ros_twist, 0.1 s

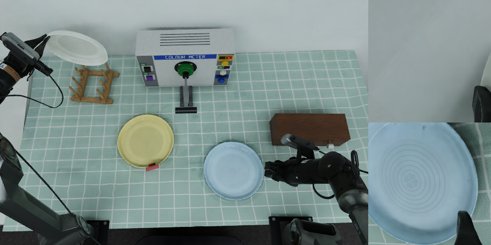R 161 -243 82, 15 33 -93, -23 -91 -36, 27. L 517 402 246, 90 -40 -16, -41 -65 -64, 2. Camera 3 -5 858, 38 2 -92, 0 -100 -2

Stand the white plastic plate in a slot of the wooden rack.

right_twist: {linear: {x: -0.035, y: -0.013, z: -0.019}, angular: {x: 0.10, y: 0.17, z: -0.27}}
right_gripper: {position: 0.026}
left_twist: {linear: {x: 0.000, y: 0.000, z: 0.000}, angular: {x: 0.00, y: 0.00, z: 0.00}}
left_gripper: {position: 0.000}
